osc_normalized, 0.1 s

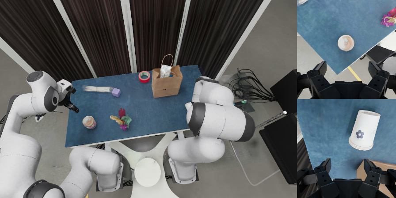R 390 -422 140, 51 6 -86, -24 97 -8, 65. L 310 411 337, 1 -3 -100, -60 -80 2, 82. Camera -133 -22 1202, 47 -3 -88, -9 -100 -2

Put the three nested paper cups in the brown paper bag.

[-0.025, 0.017, -0.016, 0.012, -0.007, -0.020, -0.54, 0.002, -0.003, -0.002, 0.000, 0.000, 0.000, -0.94]
